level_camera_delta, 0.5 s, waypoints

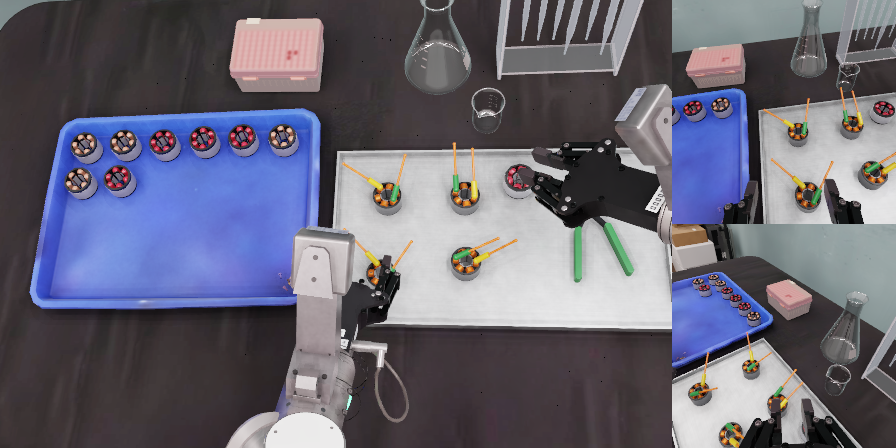R 113 707 361, -73 40 55, 60 0 80, 21. L -75 751 286, 13 51 85, 99 2 -17, 63. Camera 857, -11 91 40, 99 12 0

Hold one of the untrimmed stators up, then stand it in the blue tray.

R500499499500500500499 L513501482495498498499
